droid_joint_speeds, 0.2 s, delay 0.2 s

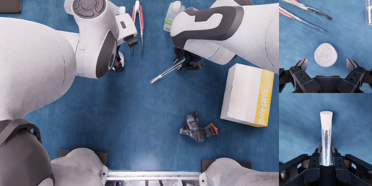R joints 13 16 5 -142 35 146 -4, 395 -70 32, -22 29 -93, -81 -59 0, 17. L joints -6 -1 -7 -158 -7 159 11, 388 164 84, 3 -5 -100, -89 -46 0, 85. Camera 120 59 846, 19 1 -98, 7 -100 0

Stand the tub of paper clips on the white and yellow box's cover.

[-0.01, -0.01, 0.02, 0.00, -0.01, 0.00, 0.02, 1.00, 0.00, 0.00, -0.01, 0.00, 0.00, 0.00, 0.00, 0.00]
